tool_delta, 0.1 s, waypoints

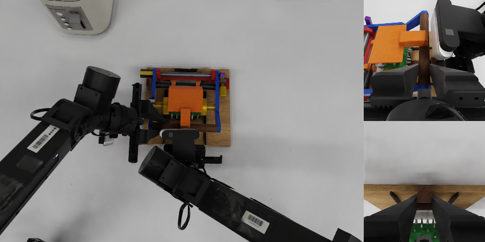R 10 729 114, 2 83 56, -100 1 2, 20. L -37 648 146, 77 64 1, -3 4 -100, 18. Camera 759, 0 97 24, 100 0 0

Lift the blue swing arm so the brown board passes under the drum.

R500501501500500501480 L486504512510500510482
